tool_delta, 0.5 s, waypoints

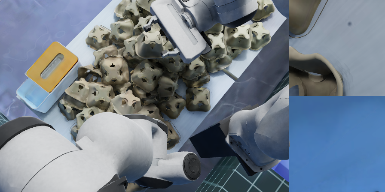R 33 699 328, -86 0 -51, -51 1 86, 78. L -2 972 -36, -45 89 -9, 88 45 17, 2. Camera 1010, 0 97 24, 100 0 0

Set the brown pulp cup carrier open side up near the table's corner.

R500500500500500500501 L504507502499500499498
